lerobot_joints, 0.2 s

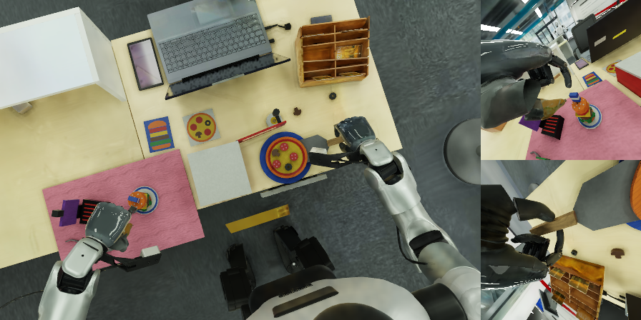R joints -13 -15 9 -97 66 40 16, 372 -282 68, -1 5 -100, 100 2 -1, 18, tips 28 112 124, 18 137 133, 2 107 74, -20 110 78, -39 109 74. L joints -53 71 -68 -102 -28 -8 -14, 358 348 198, 5 -1 -100, -84 54 -5, 28, tips 55 -112 115, 58 -147 129, 28 -105 68, 7 -114 72, -12 -119 68. Camera 348 44 1263, 6 -2 -100, -34 -94 0
{"right_j1.pos": -13.3, "right_j2.pos": -15.3, "right_j3.pos": 9.3, "right_j4.pos": -96.7, "right_j5.pos": 65.7, "right_j6.pos": 40.3, "right_j7.pos": 15.6, "right_grip.pos": 20, "right_thumb_x.pos": 28.3, "right_thumb_y.pos": 112.3, "right_thumb_z.pos": 123.9, "right_index_x.pos": 18.0, "right_index_y.pos": 137.2, "right_index_z.pos": 133.4, "right_middle_x.pos": 2.0, "right_middle_y.pos": 107.1, "right_middle_z.pos": 74.2, "right_ring_x.pos": -19.5, "right_ring_y.pos": 110.1, "right_ring_z.pos": 77.7, "right_little_x.pos": -39.5, "right_little_y.pos": 108.7, "right_little_z.pos": 74.3, "left_j1.pos": -53.4, "left_j2.pos": 70.7, "left_j3.pos": -68.0, "left_j4.pos": -101.6, "left_j5.pos": -27.7, "left_j6.pos": -8.4, "left_j7.pos": -14.4, "left_grip.pos": 29, "left_thumb_x.pos": 55.4, "left_thumb_y.pos": -112.1, "left_thumb_z.pos": 114.6, "left_index_x.pos": 58.1, "left_index_y.pos": -147.0, "left_index_z.pos": 129.1, "left_middle_x.pos": 28.4, "left_middle_y.pos": -105.1, "left_middle_z.pos": 67.5, "left_ring_x.pos": 7.3, "left_ring_y.pos": -114.2, "left_ring_z.pos": 72.0, "left_little_x.pos": -12.4, "left_little_y.pos": -119.3, "left_little_z.pos": 68.1}

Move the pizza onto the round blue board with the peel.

{"right_j1.pos": -12.5, "right_j2.pos": -18.7, "right_j3.pos": 6.7, "right_j4.pos": -96.4, "right_j5.pos": 64.1, "right_j6.pos": 39.7, "right_j7.pos": 12.7, "right_grip.pos": 0, "right_thumb_x.pos": 28.0, "right_thumb_y.pos": 111.6, "right_thumb_z.pos": 124.4, "right_index_x.pos": 18.0, "right_index_y.pos": 137.9, "right_index_z.pos": 133.6, "right_middle_x.pos": 2.0, "right_middle_y.pos": 107.1, "right_middle_z.pos": 74.2, "right_ring_x.pos": -19.5, "right_ring_y.pos": 110.1, "right_ring_z.pos": 77.7, "right_little_x.pos": -39.5, "right_little_y.pos": 108.7, "right_little_z.pos": 74.3, "left_j1.pos": -53.4, "left_j2.pos": 70.7, "left_j3.pos": -68.0, "left_j4.pos": -101.6, "left_j5.pos": -27.7, "left_j6.pos": -8.4, "left_j7.pos": -14.4, "left_grip.pos": 35, "left_thumb_x.pos": 55.4, "left_thumb_y.pos": -112.8, "left_thumb_z.pos": 114.1, "left_index_x.pos": 58.0, "left_index_y.pos": -146.6, "left_index_z.pos": 129.1, "left_middle_x.pos": 28.4, "left_middle_y.pos": -105.1, "left_middle_z.pos": 67.5, "left_ring_x.pos": 7.3, "left_ring_y.pos": -114.2, "left_ring_z.pos": 72.0, "left_little_x.pos": -12.4, "left_little_y.pos": -119.4, "left_little_z.pos": 68.1}
